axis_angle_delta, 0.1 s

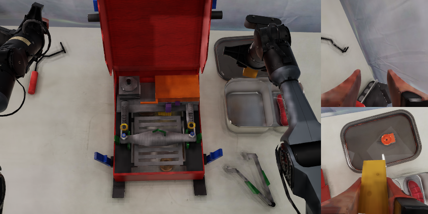R 550 -220 127, 35 -4 -93, -18 -98 -3, 33. L 558 306 238, 82 -3 -57, 53 -34 78, 40. Camera -5 5 985, 44 1 -90, 3 -100 0

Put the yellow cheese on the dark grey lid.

right position: 2.5 0.3 -0.9; rotation: -0.11 -0.44 0.89 7.7; gripper: 2.7
left position: 0.6 2.6 -2.4; rotation: 0.99 -0.06 -0.16 8.9; gripper: 4.0
